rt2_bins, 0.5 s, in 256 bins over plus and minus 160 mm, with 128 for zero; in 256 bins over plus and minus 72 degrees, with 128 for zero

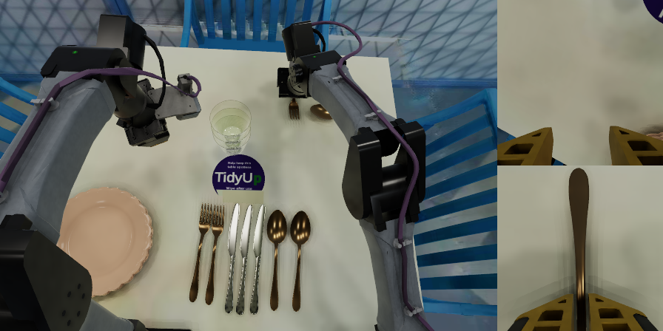R 594 -83 25, 50 0 -87, -1 -100 -1, 5. L 399 213 160, 26 -2 -97, -90 -36 -23, 34. Camera 93 25 698, 38 1 -92, 2 -100 0

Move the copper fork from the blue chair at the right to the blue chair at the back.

0 128 128 128 128 128 128 255 128 128 128 128 128 128 160
